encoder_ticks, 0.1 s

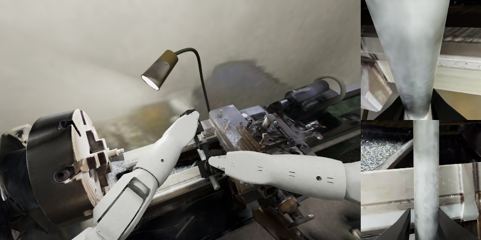R joints -60 -37 96 97 -114 -28 -59, 546 -62 50, 36 1 -93, 28 -96 10, 28. L joints 40 4 -39 -52 -93 -37 53, 757 -2 40, 37 -10 -92, -27 94 -21, 28. Torso joints -39. Base. Camera 158 62 778, 69 0 -73, 0 -100 0
1365,1626,3146,3154,750,1733,1381,28,2503,2092,1602,1460,991,1631,2653,28,-39,0,0,2048

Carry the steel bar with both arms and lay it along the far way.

1332,1606,3159,3197,753,1707,1384,0,2476,2105,1639,1374,1018,1647,2743,0,-39,0,0,2048
